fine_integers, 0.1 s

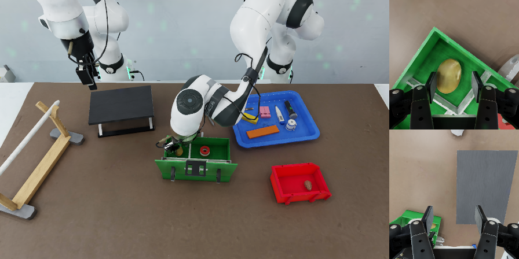R 437 -322 299, 2 2 -100, -99 -17 -3, 60. L 509 -66 29, -21 -11 -97, -53 85 2, 49. Camera 1034 -25 847, -60 1 -80, 1 100 1
43684,-32212,29873,-23750,20097,-90,5959,50925,-6587,2910,8105,-27881,624,4946

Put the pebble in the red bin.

43682,-32209,29874,-23750,20094,-83,6030,51327,-7047,1820,8180,-27957,838,4972
